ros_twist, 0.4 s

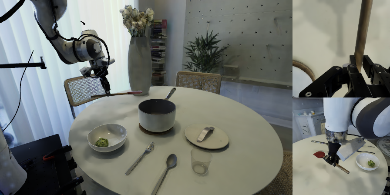R 495 269 153, 17 -5 -98, 16 99 -2, 15. Camera 174 -568 487, 53 75 -39, 81 -58 -1

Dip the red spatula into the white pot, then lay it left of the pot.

twist: {linear: {x: -0.003, y: 0.048, z: -0.107}, angular: {x: -0.01, y: -0.11, z: 0.03}}
gripper: {position: 0.000}
